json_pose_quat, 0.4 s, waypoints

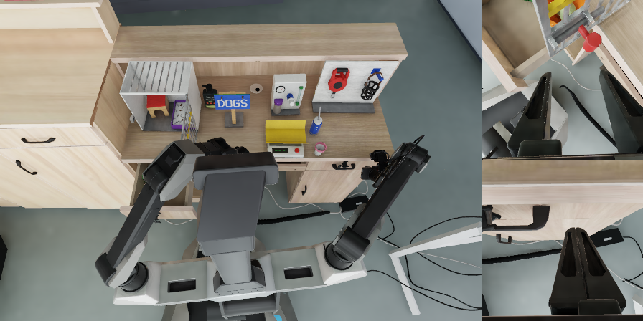R 336 -585 -41, 71 -7 -70, -9 -100 0, 0. L 314 98 156, 45 51 -73, 76 -65 2, 40. Camera -109 -16 997, 46 -3 -89, -10 -100 -2
{"right": {"position": [0.336, -0.585, -0.041], "rotation": [0.018, 0.921, -0.044, 0.386], "gripper": 0.000}, "left": {"position": [0.314, 0.098, 0.156], "rotation": [0.146, -0.842, -0.395, -0.337], "gripper": 0.040}}

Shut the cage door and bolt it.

{"left": {"position": [0.328, 0.081, 0.154], "rotation": [0.170, -0.827, -0.375, -0.384], "gripper": 0.039}}
